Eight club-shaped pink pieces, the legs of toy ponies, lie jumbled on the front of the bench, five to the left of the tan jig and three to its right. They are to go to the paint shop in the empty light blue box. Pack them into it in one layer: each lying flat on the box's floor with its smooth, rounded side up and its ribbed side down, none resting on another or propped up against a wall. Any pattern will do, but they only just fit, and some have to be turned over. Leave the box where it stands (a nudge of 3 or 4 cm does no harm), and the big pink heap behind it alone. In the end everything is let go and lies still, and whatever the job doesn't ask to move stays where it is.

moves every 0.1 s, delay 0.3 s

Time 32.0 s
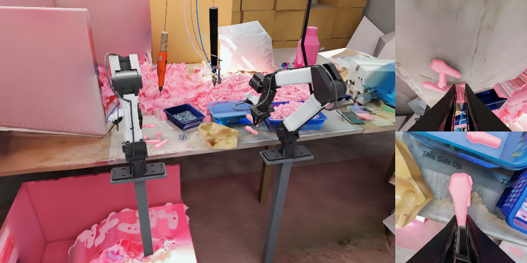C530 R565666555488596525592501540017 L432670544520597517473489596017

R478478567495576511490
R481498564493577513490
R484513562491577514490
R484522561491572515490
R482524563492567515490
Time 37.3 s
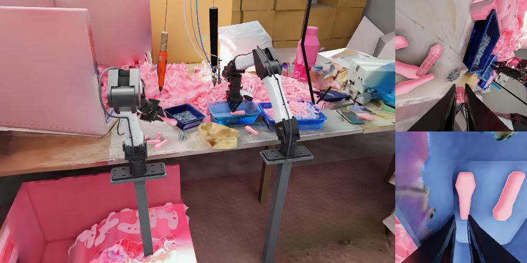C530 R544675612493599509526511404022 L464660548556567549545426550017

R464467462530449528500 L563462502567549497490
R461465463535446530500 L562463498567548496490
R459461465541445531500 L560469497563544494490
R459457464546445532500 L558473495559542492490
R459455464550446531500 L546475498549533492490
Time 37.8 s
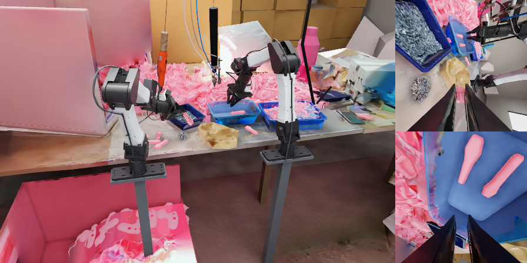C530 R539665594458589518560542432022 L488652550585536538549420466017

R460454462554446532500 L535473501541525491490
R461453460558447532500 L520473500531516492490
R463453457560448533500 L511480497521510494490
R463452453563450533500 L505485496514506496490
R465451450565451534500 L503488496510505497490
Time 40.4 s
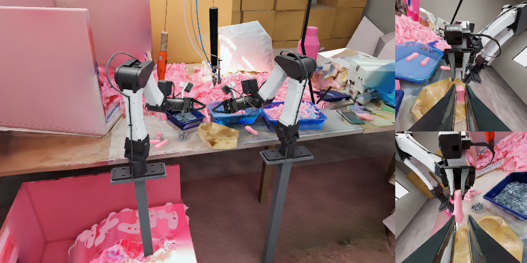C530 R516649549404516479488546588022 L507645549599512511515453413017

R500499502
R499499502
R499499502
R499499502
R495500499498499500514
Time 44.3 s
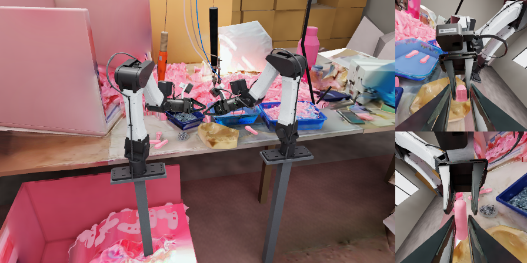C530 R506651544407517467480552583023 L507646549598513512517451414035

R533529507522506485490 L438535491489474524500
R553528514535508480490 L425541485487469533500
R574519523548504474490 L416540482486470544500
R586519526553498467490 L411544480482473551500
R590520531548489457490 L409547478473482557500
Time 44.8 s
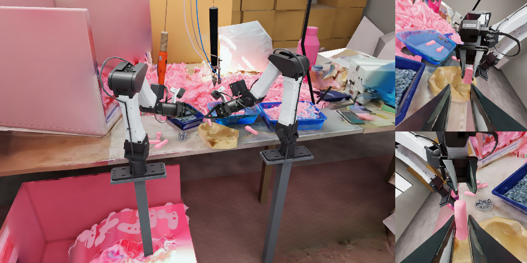C530 R510655545408527472486544589023 L493652548591528530540449424035

R593517534542481451490 L407542477469489559500
R593519546529482443490 L412536480464498555500
R591522555517486439490 L417533481461504549500
R567534554507495440490 L435527485465506537500
R545541550502502445490 L451519489472507526500
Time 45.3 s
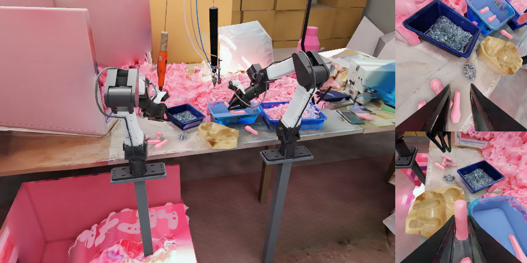C530 R541652568430570510493480598023 L457664547539583540586482453035

R526539534500505457490 L472509489483506515500
R515532525501506467490 L484502491490504508500
R515519512501506479490 L493498493495502503500
R513509505500505488490 L496497496497501501500
R511504501499504493490 L498496499
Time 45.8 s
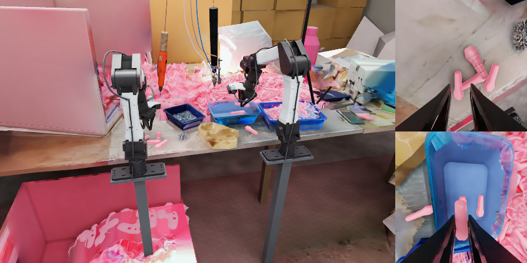C530 R554663589481597516479480596023 L439672545509599509587496451035

R508504500499503496490 L498496499
R506504499498502497490 L499497500
R506504498497501497490
R504504497497501498490
R502504497
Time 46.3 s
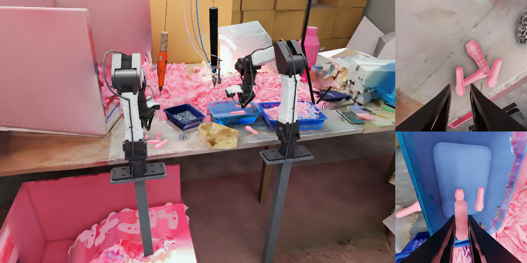C530 R556664591490598519481479596023 L438671545508599507587497451035

R501503497
R501502498
hold
hold
R500506498498500499490 L500507500497500500494
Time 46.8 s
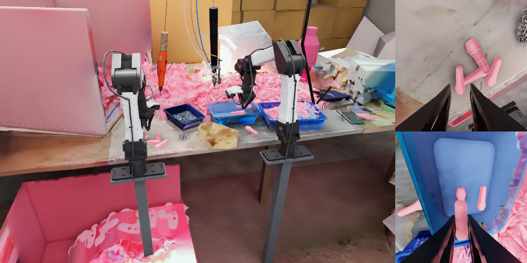C530 R556665590492598517481481596023 L438672544508599506587496451035

R501512497497500499490 L500513500495499499494
R502523495493500497490 L500522500490499499500
R503531493490500496490 L500527500488499499500
R504535491489500495490 L500525502489499499500
R504532491490500496490 L501522501491500499500
R503524493493500497490 L500513502495500499500
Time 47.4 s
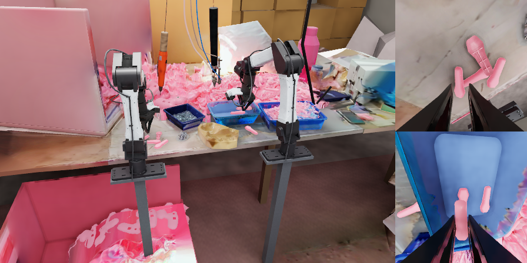C530 R557671589495599511480488597023 L438678544509600496587490451029

R502519494494500498490 L500507503
R502515495495500498490 L500503502
R502512495496500499490
R501507497
R501503498
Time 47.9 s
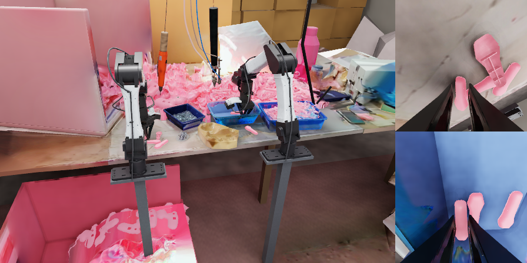C530 R558681587500600500480500598023 L438683545510599488587486453029

R500502498
R501502498 L501501499
R500502498 L501501499
R501502498 L501501499
R500502498 L501501499
R501502498 L501501499
R501502498 L501501499
R501502498
R501501498
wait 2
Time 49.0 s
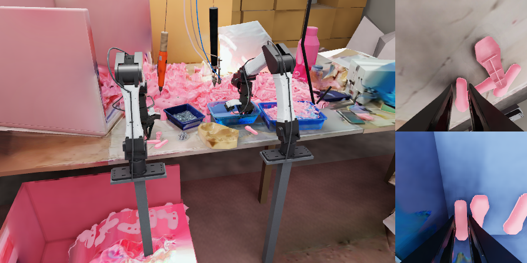C530 R558682587500600499480501598023 L438684545510599488587486453029

hold
hold
R500500500500500500514 L500500498499500500471
R500500500500500500505 L500500498499500500471
R500499500 L501498499500500500483
R499497500501500500495 L500496499501500500483
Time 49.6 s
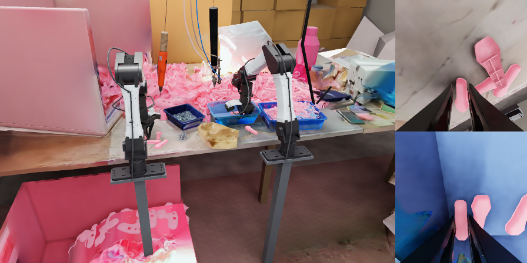C530 R558682586500600498480501598024 L438684545510599488587485453018

R498488503504501501500 L499486500506500502483
R497478505507502503500 L498475502512500503490
R496460505512509506500 L507465501519506506490
R495442506517517510500 L517459502524511509490
R501436492517534514500 L542471495523524511490
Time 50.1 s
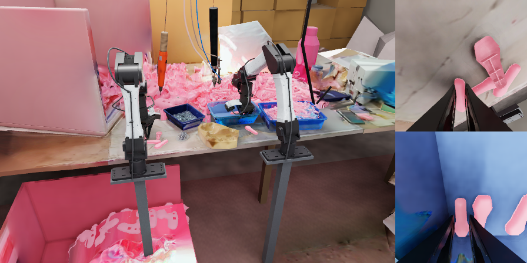C530 R558682586500600499481501598027 L438683544510599489587486452018

R507439477514547517500 L562484489521533513490
R512457467509560522500 L574494484520539512490
R512470467508568526500 L577495485521539510490
R509501464504566525500 L576494486523538506490
R506523464502562524500 L577493485523537503490
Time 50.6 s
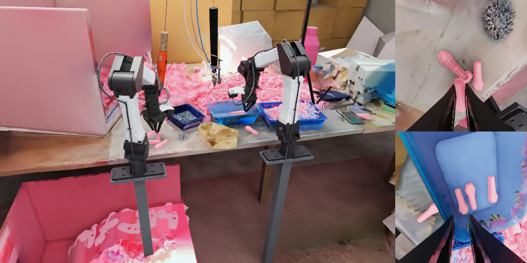C530 R560662580489597519520483596027 L459673537502599512562508422018

R502529473501548519500 L560494487519528500490
R500522483502536515500 L545494492515519499490
R495503503506524510500 L523494503511508498490
R494494512508514507500 L510495508509502499490
R493489515509508505500 L504495509507499499490
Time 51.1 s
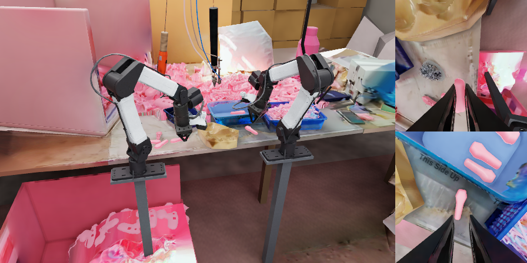C530 R566672561485596524576496565027 L486674526508596526515525404018

R495490514508504503500 L502496508506499499490
R496491511507503502500 L502496507505499499490
R497491510507502502500 L502496506505499499490
R497492509506501501500 L502496505504499499490
R499494507505500501500 L502496503503499499490
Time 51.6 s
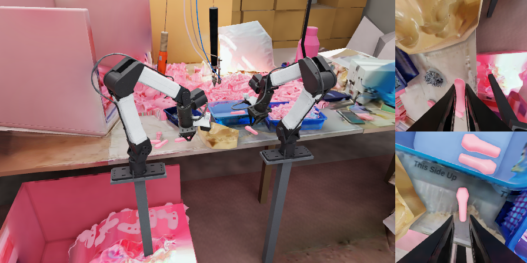C530 R565673560483595527585500552027 L489674527510595531511530405018

R499498504 L501497502
R500499502 L501498501
L501498501
hold
hold
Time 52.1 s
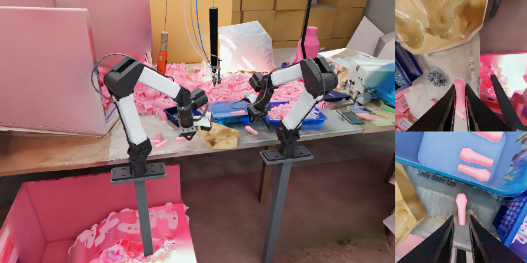C530 R564671563482593533586499551027 L490673528510594534512533406018

hold
hold
hold
hold
R500505500497500498509 L504505500498505497490
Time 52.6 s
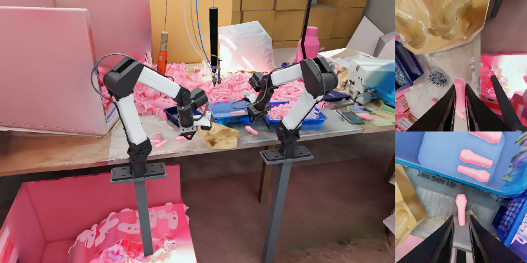C530 R564671563482593533586499551027 L490673528510593534512533406018

R499510501494500496509 L508511500497510495490
R499520501489499494506 L505522498494511498490
R498524503487499493500 L500529498492509501490
R497519505489499494500 L499527498492506503490
R497515506491500495500 L499523498493505503490
R497510506493500496500 L501513499495504502490
R498509504494500497500 L502508499497503501490
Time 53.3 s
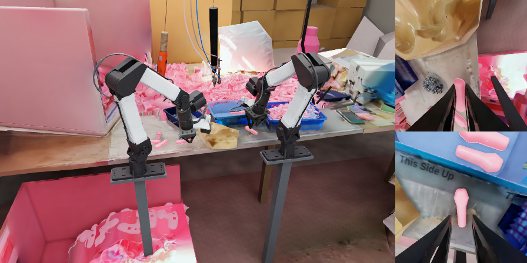C530 R565679561489597520585499552036 L490678528513595530506529405018

R498505503496500498500 L501506499497502500490
R499502502 L501504500
R498499502 L501504499
R498499503 L500504499
R498499503 L500504499
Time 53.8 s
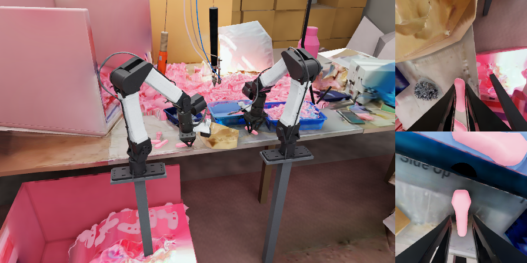C530 R565684561493599511585500552036 L490681527512596526504526404018

R498498503 L500502500
R499499503
R499499502
hold
hold
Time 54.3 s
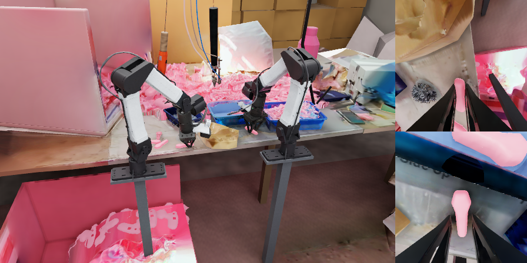C530 R565684562493599511585500552036 L490682527512596524502524403018

hold
hold
hold
hold
hold
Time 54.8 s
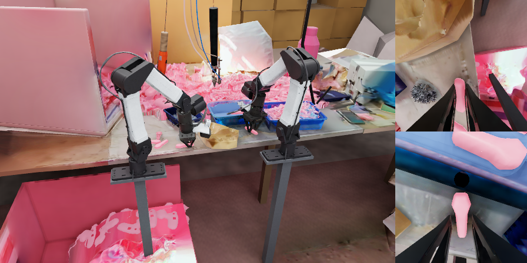C530 R565684562493599511585500552036 L490682527512596524502524403018

hold
R500500500500500500464 L501500500500500500516
R500500500500500500464 L500500500500500500516
R500499500501500500478 L500497500501500499514
R500498500501500501478 L500492500502499498500
R501489500505503503478 L498480499504494493500
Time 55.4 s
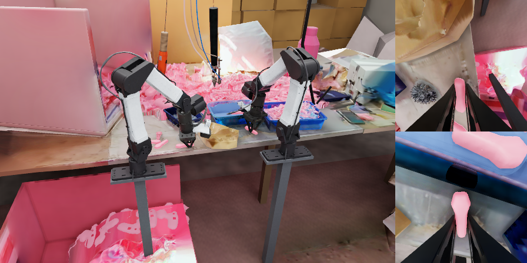C530 R565684562494599510585500552023 L490683527512596523502523403033

R502481499509506505490 L495468498506490488500
R504470490512516509490 L482467503503474485500
R508467480512526511490 L467476507496461486500
R509473476503538509490 L453491513488447488500
R507479478494547506490 L446500515482439489500
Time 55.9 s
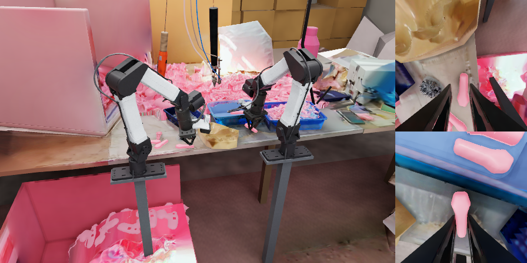C530 R564678563489597519587500549023 L490674529521593531513529405033

R502477510486559503490 L446500517481434488500
R497465543485567502490 L448497520482431487500
R490465569491572504490 L451497523484434488500
R491477573494574505490 L451498523485436488500
R494495559497574506490 L461498518488449491500
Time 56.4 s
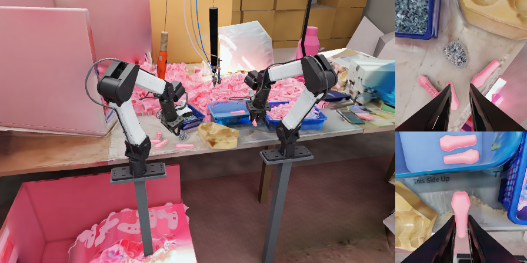C530 R562664563493597522600508499023 L469672539512595528580508440033

R494507552498575506490 L470498513491462493500
R494516548499570506490 L486498504495478496500
R493517550500566506490 L495499498496489498500
R495513543502552505490 L499499495498494499500
R498509534503540503490 L499499496498497500500
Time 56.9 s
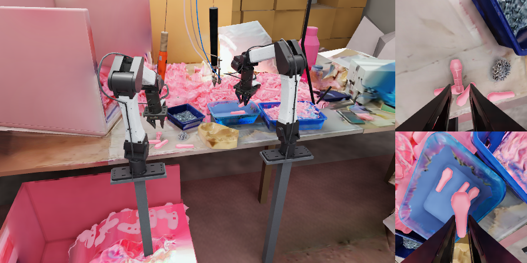C530 R555662592502598517564512424023 L453671548507597521600493499033

R503504517502526501490 L499499497
R505502508501516499490 L499499497
R508501502500510498490 L499498498
R508502501500506497490 L499498499
R508503501500505497490
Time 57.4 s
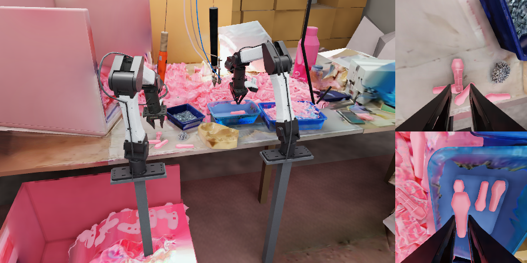C530 R550665605503598518525517405023 L453671547507598520600492503033

R508503501500504497490
R507503500499503498490
R505502500
R503501499
hold
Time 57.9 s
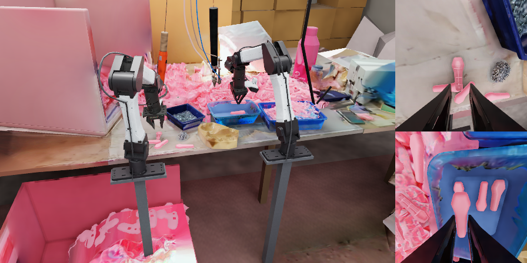C530 R552665605505598518520517404023 L453671546507598519600492504033

hold
hold
R500505499499500499490 L499504500499500500511
R501510499498499499490 L499509500496500501511
R503522498494499497490 L499518499492500501506
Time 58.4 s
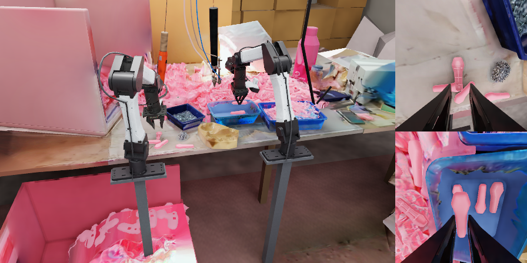C530 R553666605506598517519516403023 L453671546507598519600492504033

R504532497492499496490 L499527498488501502500
R505535496491499495490 L499529497488501502500
R505532496492499496490 L499525498489501502500
R504523497494499497490 L499519500492501501500
R503519498495499498490 L499517501493500501500
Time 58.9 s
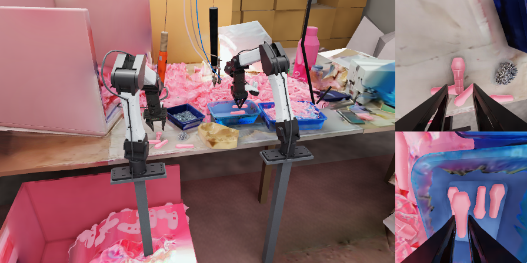C530 R554674604510599510519508402023 L452677546506599509600494505044

R502514498496499498490 L499513499495501501500
R501510499497498499490 L499511499496501501500
R500505500 L499507499
L499506499
L499506499
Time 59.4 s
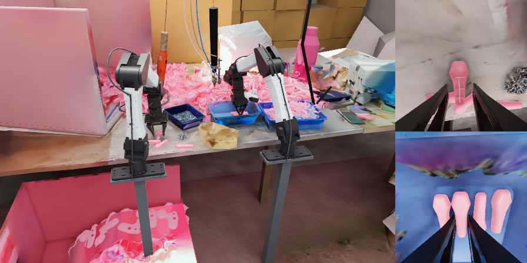C530 R555682602514599502519500402023 L453682547504600502600495505044

L499506498
L499505499
L499503499
hold
hold
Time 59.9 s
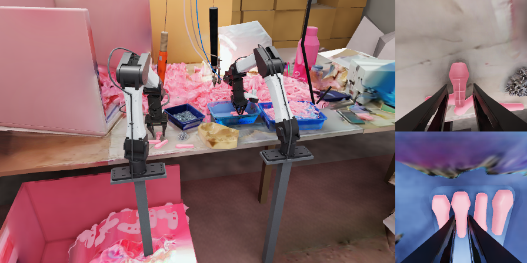C530 R555682603514599502520500402023 L453683547504600501600496505044

hold
hold
hold
R500500499500501500514 L499500499500499500460
R500500499500501500505 L500500499500499500460
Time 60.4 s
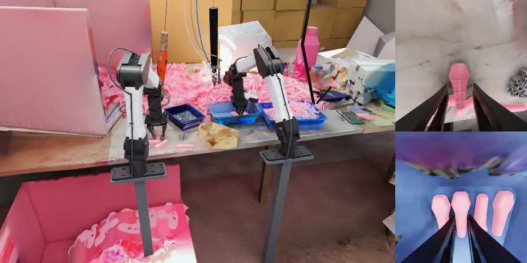C530 R555683603514599502521499402023 L452683547504600501600496504044

L500500499500499500477
L500500499500499500477
L499500499500500500477
hold
hold
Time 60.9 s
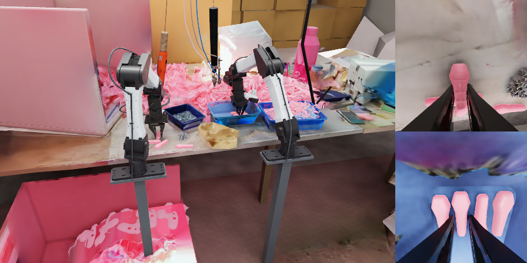C530 R555683603514599502521499402028 L452683547504600501600496504024

R500499500
R500498500 L500499499
R498490502503500502500 L501491502505497498490
R497482505505500503500 L503483506509495497490
R487463511512497510500 L514463516522487489490
R477445518519494517500 L524446527533480481490
R464430504524485529500 L543438527539473465490
R455427486526475536500 L559437527540470452490
R449431462529465542500 L573437521536475438490
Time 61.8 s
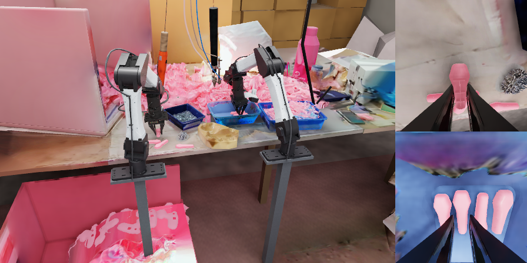C530 R553678604509599508521506402028 L453676549508598517599490512024

R441433453534459546500 L580431521533481429490
R434431448541457550500 L580421517529491422490
R427424449548457554500 L579410512527501419490
R427423442551458559500 L573428505516510426490
R429420435553457563500 L572446497508516432490
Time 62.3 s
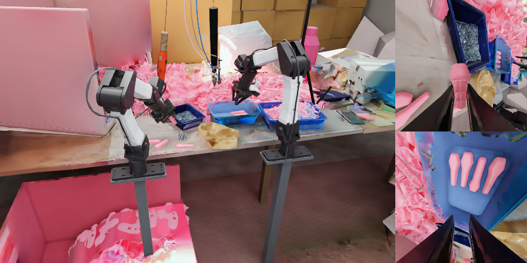C530 R544658590465589530535542416028 L472662552543569559571434526024

R437443427544457558500 L563467494501519445490
R443461416537456554500 L555480492498519455490
R452481419527459544500 L540474492502516466490
R459496423519463535500 L526465493507511476490
R472491438516470528500 L514456495512507483490
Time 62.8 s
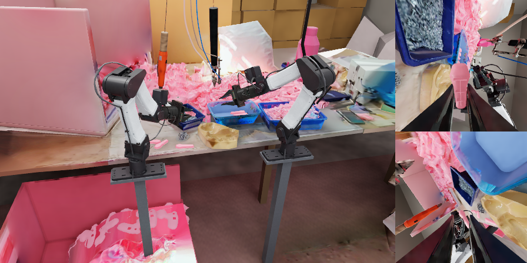C530 R523648566412537529524588459028 L495658554576527559513405527024

R482479454515478524500 L510462495512506489490
R491465473516486521500 L508474495509505493490
R494455489516493519500 L507480495507504495490
R497464493513495514500 L506483495507504496490
R499474492510496510500 L505486495506504497490
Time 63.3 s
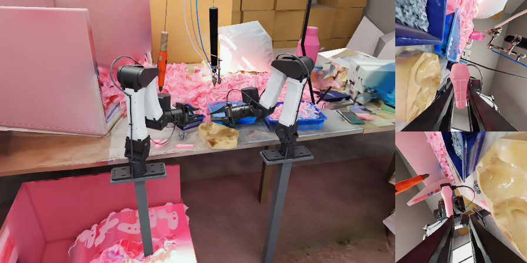C530 R513656548402518504516593467028 L500654554582513555497404526024

R500479492508496508500 L503490497504502498490
R500482493507497507500 L502494498
R500486496506498505500 L501497499
R500491498504499503500
R500496499
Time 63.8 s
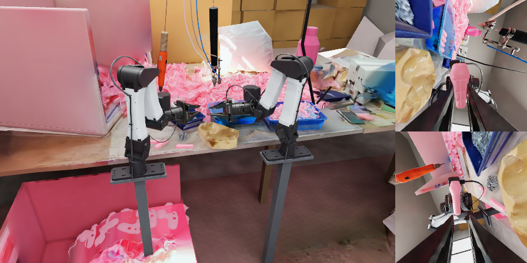C530 R512649547400508503508597475028 L501650553585507553495402521024

hold
hold
R500502500
R500502500 L499502501
R500502500 L499502501
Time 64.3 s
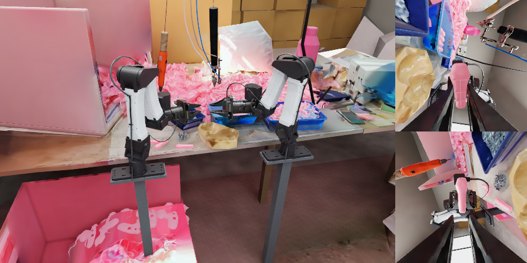C530 R512646547400505502505598479028 L502649553585506553494402520024

R500502500 L500502501
R500502500 L499502501
R500502500
R500502501
hold
hold
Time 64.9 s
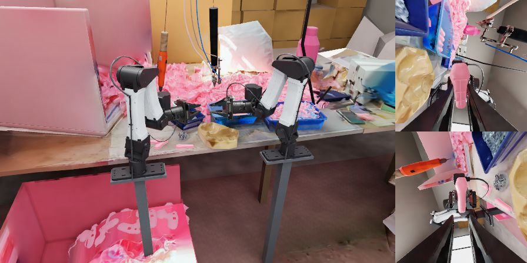C530 R512646547400505501505598479028 L502649553585506553494402520024

hold
hold
hold
hold
R496500499499499500506
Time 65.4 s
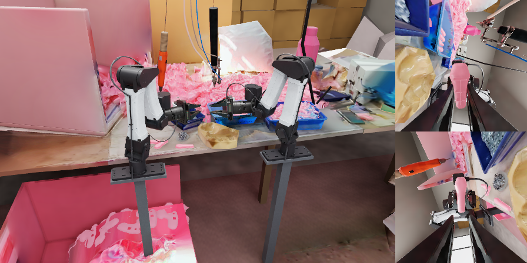C530 R512647547400506501505598479028 L502650553585506553494402521024

R492500499499497501506
R485499498499496501500
R479498499499495501500
R476494500500495502500
R477494501500495502500
R482497502499497501500
R486497502499497501500
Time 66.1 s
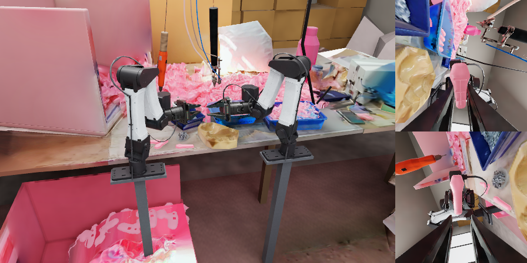C530 R508648545400507497507597478033 L502650553585506553494402521024

R491498502
R494499502
R496499501
R496499501
R496499501
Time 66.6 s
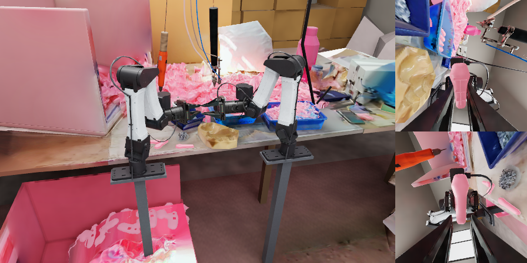C530 R503647545400506493507598479033 L502650553585506553494402521024

R496499501
R497499501
R498498500
hold
hold
hold
